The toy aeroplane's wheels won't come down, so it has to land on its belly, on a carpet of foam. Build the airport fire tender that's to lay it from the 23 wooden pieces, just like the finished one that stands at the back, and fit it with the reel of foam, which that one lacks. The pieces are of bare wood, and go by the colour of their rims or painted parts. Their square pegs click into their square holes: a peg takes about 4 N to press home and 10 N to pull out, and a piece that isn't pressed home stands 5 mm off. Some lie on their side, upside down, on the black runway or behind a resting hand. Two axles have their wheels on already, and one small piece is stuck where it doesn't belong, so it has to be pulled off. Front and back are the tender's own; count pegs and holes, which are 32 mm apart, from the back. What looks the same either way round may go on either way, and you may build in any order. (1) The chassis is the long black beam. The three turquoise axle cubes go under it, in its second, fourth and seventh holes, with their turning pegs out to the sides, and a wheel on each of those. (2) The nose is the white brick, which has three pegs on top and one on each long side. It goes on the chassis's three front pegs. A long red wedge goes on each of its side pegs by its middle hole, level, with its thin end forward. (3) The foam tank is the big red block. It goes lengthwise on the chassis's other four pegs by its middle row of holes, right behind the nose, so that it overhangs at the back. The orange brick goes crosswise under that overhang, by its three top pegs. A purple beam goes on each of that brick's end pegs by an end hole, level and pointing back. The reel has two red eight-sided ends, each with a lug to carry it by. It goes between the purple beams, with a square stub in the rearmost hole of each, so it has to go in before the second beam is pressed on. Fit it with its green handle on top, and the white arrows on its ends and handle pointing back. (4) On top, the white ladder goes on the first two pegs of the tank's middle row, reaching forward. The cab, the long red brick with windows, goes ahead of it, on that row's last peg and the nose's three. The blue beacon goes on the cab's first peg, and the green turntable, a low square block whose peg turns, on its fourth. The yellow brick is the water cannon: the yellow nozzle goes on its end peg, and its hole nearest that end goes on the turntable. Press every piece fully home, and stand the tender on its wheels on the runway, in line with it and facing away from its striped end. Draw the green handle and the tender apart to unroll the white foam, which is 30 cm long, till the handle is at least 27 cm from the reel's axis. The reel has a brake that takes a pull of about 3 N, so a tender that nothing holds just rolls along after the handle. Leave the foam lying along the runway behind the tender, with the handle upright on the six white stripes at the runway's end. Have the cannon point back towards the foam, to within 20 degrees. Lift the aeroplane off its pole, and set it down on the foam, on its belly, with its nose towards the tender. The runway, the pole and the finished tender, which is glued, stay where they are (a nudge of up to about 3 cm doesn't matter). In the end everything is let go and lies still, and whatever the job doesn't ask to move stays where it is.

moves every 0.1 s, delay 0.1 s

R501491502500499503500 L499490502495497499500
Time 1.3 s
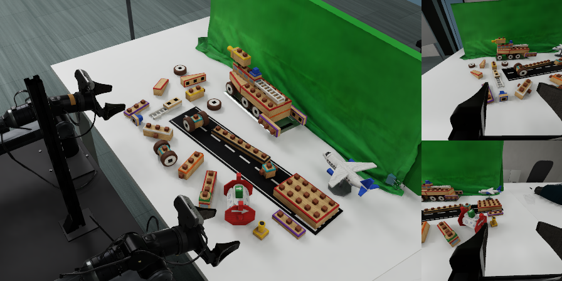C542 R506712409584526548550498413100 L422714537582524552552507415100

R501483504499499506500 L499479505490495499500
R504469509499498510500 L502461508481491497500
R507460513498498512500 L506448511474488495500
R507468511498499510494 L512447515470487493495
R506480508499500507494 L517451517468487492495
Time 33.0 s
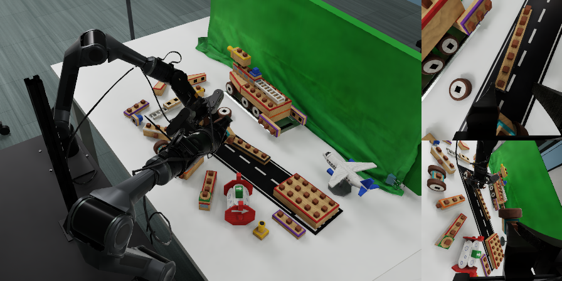C542 R503688465536547581562424517013 L499741527550586493464513407075

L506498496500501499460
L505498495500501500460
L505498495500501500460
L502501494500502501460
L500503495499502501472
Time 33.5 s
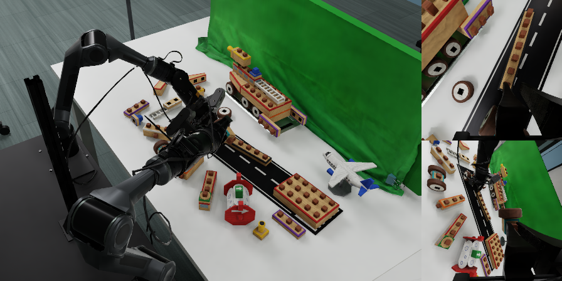C542 R503688465536547581562424517013 L501740527552585493465514408019

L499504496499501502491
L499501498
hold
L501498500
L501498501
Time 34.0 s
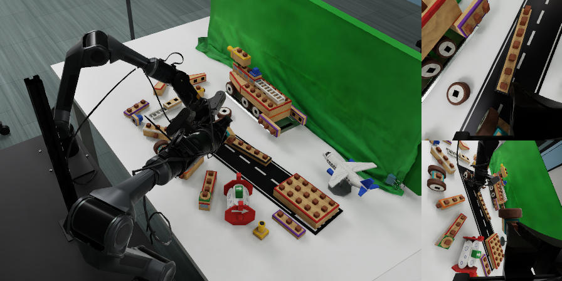C542 R503688465536547581562424517013 L500741525550586492463513408000

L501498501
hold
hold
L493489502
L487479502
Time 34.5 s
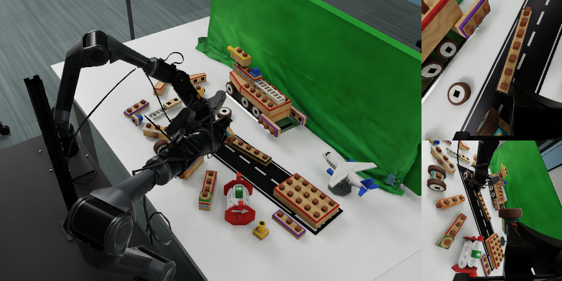C542 R503688465536547581562424517013 L500741525550586492463513408000

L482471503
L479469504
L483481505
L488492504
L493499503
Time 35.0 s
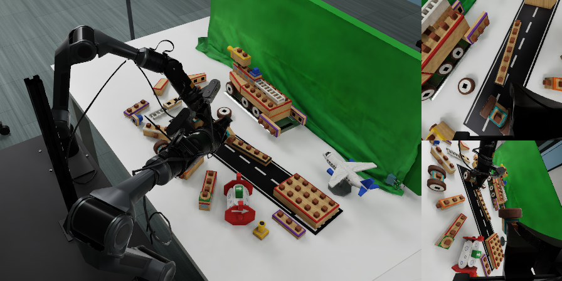C542 R503688465536547581562424517013 L496731525551585491462513408000

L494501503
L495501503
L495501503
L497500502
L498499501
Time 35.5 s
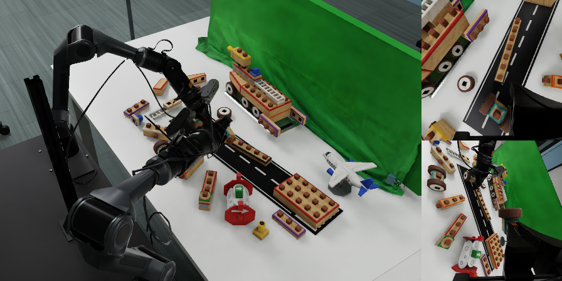C542 R503688465536547581562424517013 L495731526550586492463513408000

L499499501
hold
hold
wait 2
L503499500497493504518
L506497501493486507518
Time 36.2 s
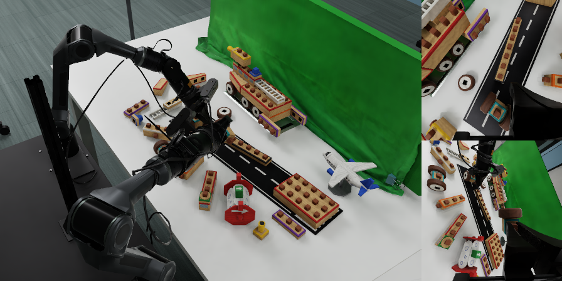C542 R503688465536547581562424517013 L494731526550586492465511407006

L510494505491476510535
L512494508491470511525
L511496512493465511536
L510496517496462509525
L511501523498458507521
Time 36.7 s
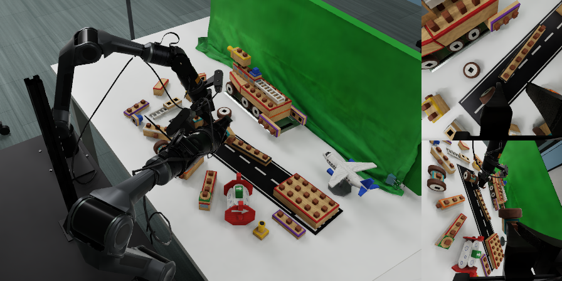C542 R503688465536547581562424517013 L497727531540591500501500400059

L512506526500455505511
L512514529502452502505
L512520531503450500500
L514520531505451496500
L515519529507453492500
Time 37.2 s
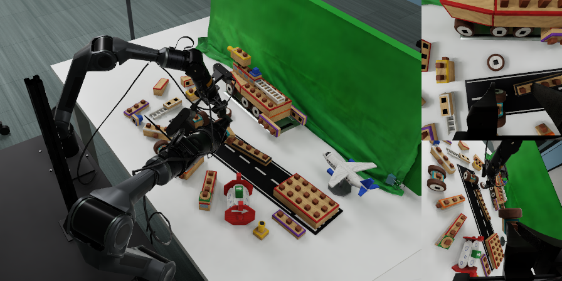C542 R503688465536547581562424517013 L502732545525593528568503427075

L513514523507462491500
L512509517506471490500
L509504509504484494500
L506502503503493497500
L504501499
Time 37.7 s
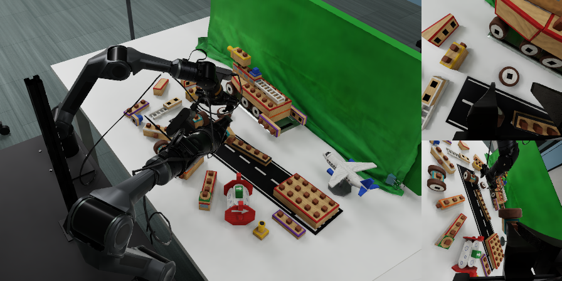C542 R503688465536547581562424517013 L505736552521588544591499458075

L504501497
L504502497
L504502497
L503502497
L501501498
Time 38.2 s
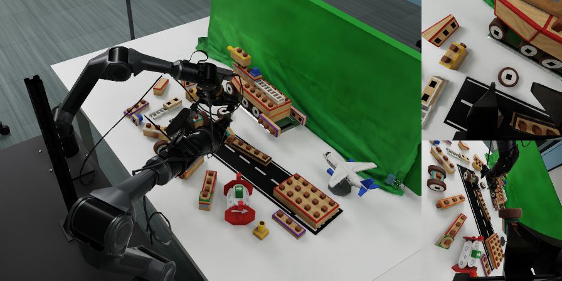C542 R503688465536547581562424517013 L506736552521587545591500458075

hold
hold
hold
L502507504
L503513508
L504516510
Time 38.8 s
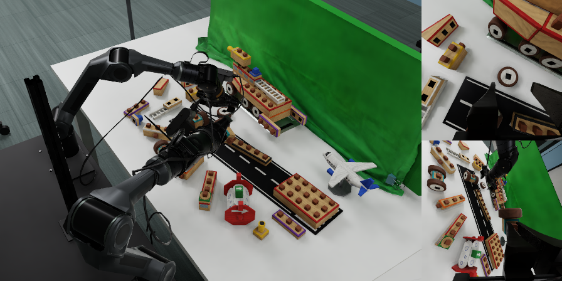C542 R503688465536547581562424517013 L506737552520587545591500458075

L503511508
L505508509
L506507509
L506508509
L505508509
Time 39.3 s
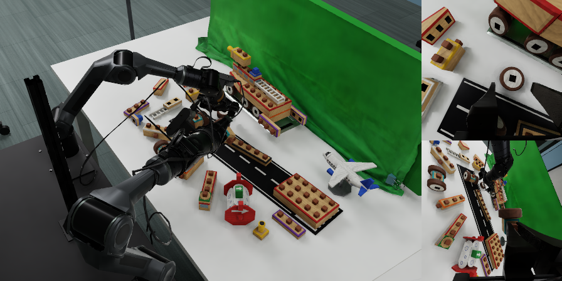C542 R503688465536547581562424517013 L506743553519587545591502458075

L505507509
L506506508
L506505508
L505503506
L504501505
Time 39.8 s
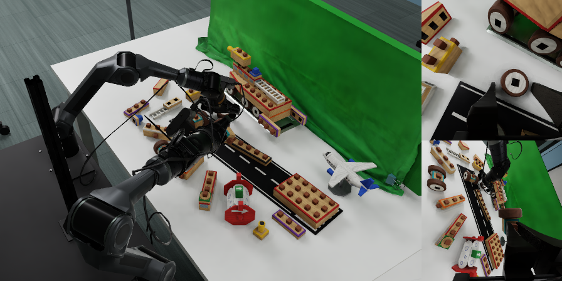C542 R503688465536547581562424517013 L507746555518587545591502458075

L504499505500500497460
L504499505500500497460
L503499504500500497460
L502499503500500498460
L500500502500500499460
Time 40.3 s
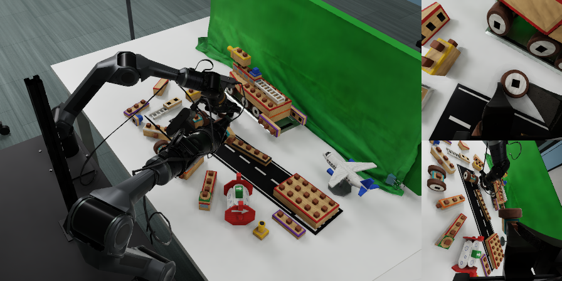C542 R503688465536547581562424517013 L508746556521587545591500458051

L499500501500500500460
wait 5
L500493500
L500487500
L500482500
L501477500
L500481500
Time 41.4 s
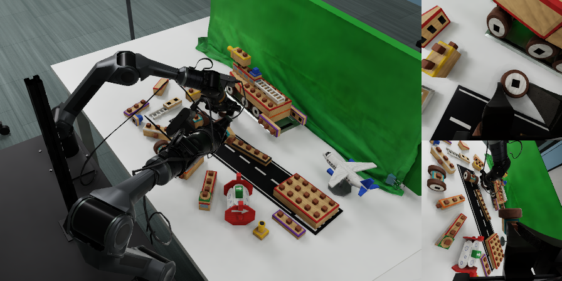C542 R503688465536547581562424517013 L508744556521587545591500458051

L500487499
L500492499
L500494499
L500494499
L500493499
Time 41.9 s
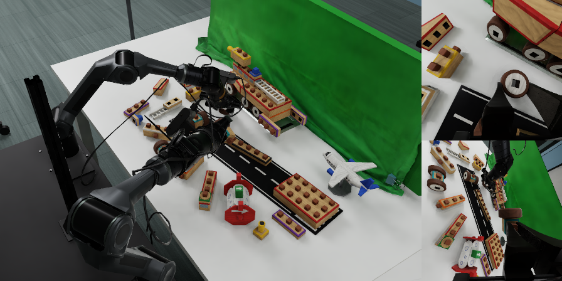C542 R503688465536547581562424517013 L508741556521586546591500458051

L500494499
L501496500
L500498500
hold
hold
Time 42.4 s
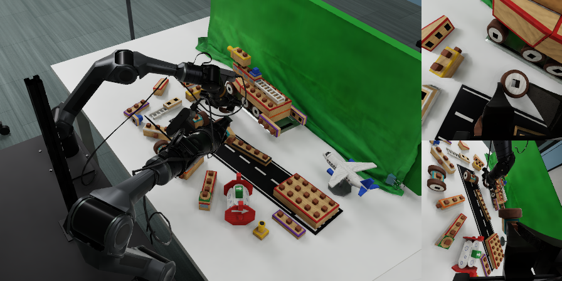C542 R503688465536547581562424517013 L509740556522587545591499458051

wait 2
R498500501503503507490 L505493492501506498490
R495500502506506514490 L511485485501513496490
R491501505511511527490 L519470471503523493490
R488501506515514536490 L527460457504531489490
R487501507517518543490 L529451446506537486490
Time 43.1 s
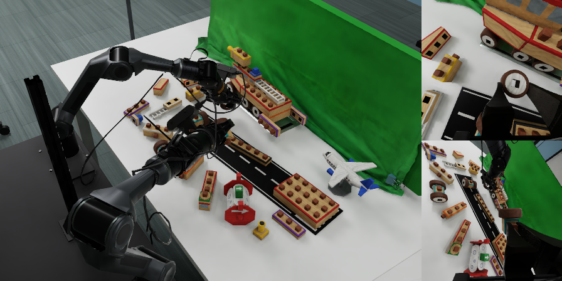C542 R502688466535547581577436504013 L511733553531585543584497446051

R486502508518520547490 L528447441507539485490
R486502508519521550490 L522444440509538484490
R487503508518521549490 L518443440511536483490
R488503507517521549490 L511442440512534481490
R488502507516522549490 L507440440513533480490
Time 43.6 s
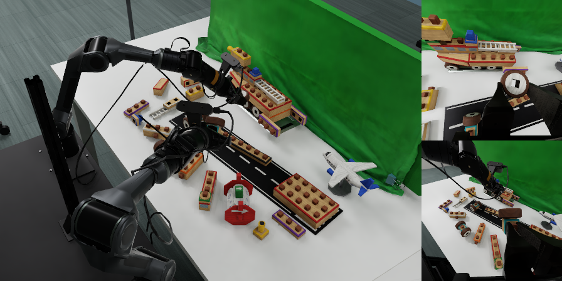C542 R496688468528547583595500468013 L519710532565571527546492412051

R489503507515522549490 L500439442514531479490
R490503507514522549490 L496438443514530478490
R490505507513522548490 L490438444514528477490
R489507506512522548490 L485437444515526476490
R489508506511522548490 L480440448514524476490
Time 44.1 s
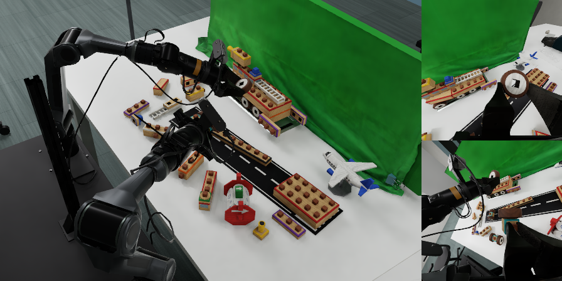C542 R492687470524547585555566449013 L518684511589546507505504400051

R490508505511522548490 L476442451514522476490
R489508505510521546490 L482458464512516482490
R489508505509520545490 L488473475507510488490
R491508504506516537490 L493486483503506493490
R492508504504513529490 L495492487502505495490
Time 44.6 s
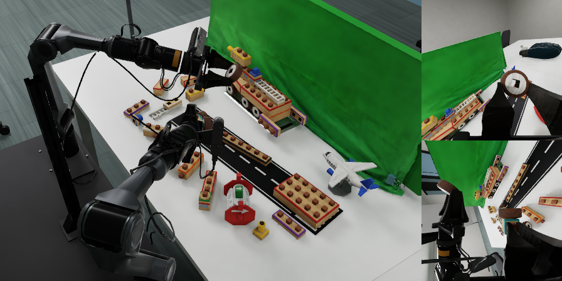C542 R488689471520548586480588456013 L510665497597523491486522404051

R495507503501507517490 L496492487501505495490
R497506503500503509490 L496491487502505494490
R498506502 L495491487502505494490
R499506502 L495491488502504494490
R500506502 L488482483504506490490
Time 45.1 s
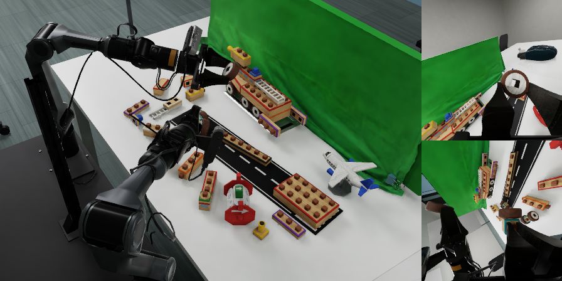C542 R486689472518548586463584461013 L509662495598519489484525404051

R500506502 L481472478507508486490
R500505501 L468457472510510479490
R500503501 L458446469512511473490
L450443470512510469490
L445443472512509468490
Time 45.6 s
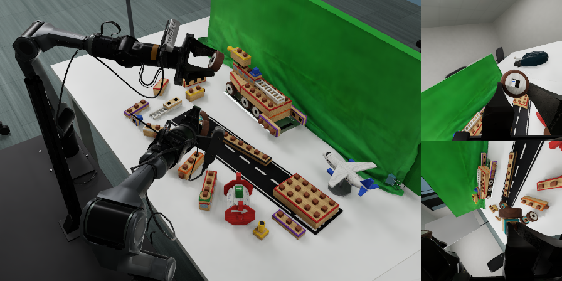C542 R486690472518549585464584459013 L498648487598499479481542411051

L441447477511507468490
L438450482511505468490
L436465486511503470490
L435480488511502471490
L464518488510501487490
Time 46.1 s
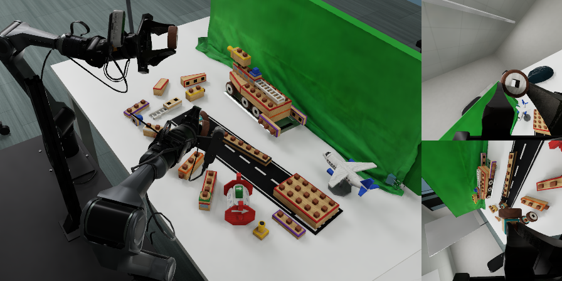C542 R486690472518550585464584459013 L470628479586461467500565424051

L493548488508501501490
L512570489507501513490
L516578490506502517490
L514581491505502519490
L511583492505502520490
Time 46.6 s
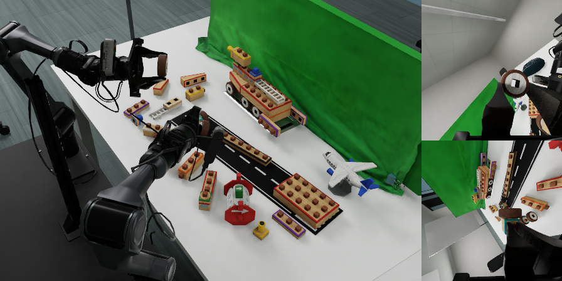C542 R486690472518550585464584459013 L469649476589473463493573432051

L505583494505501520490
L501583496505501520490
L505569497504501516490
L510555497503501512490
L512532497500501506490
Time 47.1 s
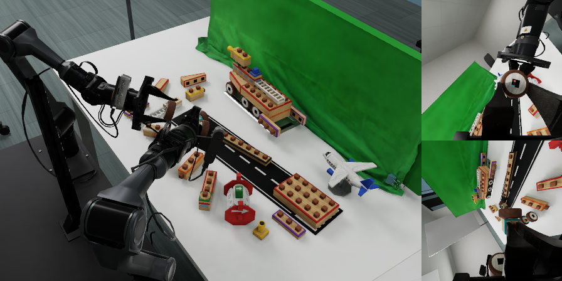C542 R486690472518550585464584459013 L471681476592502461473574438051

L511516498
L507507498
L504503498
L503501497
L502501497
